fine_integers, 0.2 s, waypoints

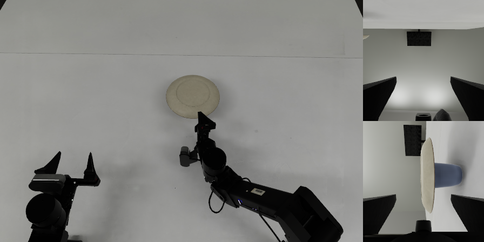R 393 -64 108, 98 21 -7, -7 -2 -100, 87. L 251 294 152, 100 -2 -8, 2 100 -1, 87. Camera -44 -16 850, 51 1 -86, 2 -100 0
39328,-6368,10754,-13611,10961,-10294,8664,25115,29426,15159,91,16487,-209,8685

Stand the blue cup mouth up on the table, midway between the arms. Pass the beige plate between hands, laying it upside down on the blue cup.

36645,-7003,12177,-14510,11765,-9856,8775,25117,29433,15160,93,16494,-219,8780
